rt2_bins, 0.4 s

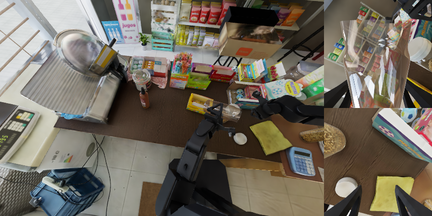R 421 -156 156, 18 -12 -98, 45 -87 19, 53. L 394 97 238, 76 -65 2, -31 -39 -87, 71. Camera 154 397 755, 43 -1 -90, 1 -100 2

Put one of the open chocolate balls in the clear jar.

0 191 126 128 122 104 60 115 128 128 128 128 128 128 178
